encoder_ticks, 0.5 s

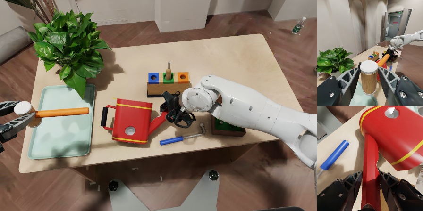R joints -29 -56 9 -88 -14 4 54, 462 1 76, 18 42 -89, 66 61 43, 33. L joints 45 23 -22 -98 -87 -15 -61, 363 376 348, 59 -74 -32, -78 -63 0, 38. Camera 93 63 817, 48 -4 -88, -8 -100 0
1717,1414,2155,1047,1891,2095,2661,33,2556,2308,1801,938,1054,1877,1356,38

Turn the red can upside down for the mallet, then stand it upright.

1601,1595,2116,809,1666,2167,2355,0,2556,2308,1801,938,1054,1877,1356,0
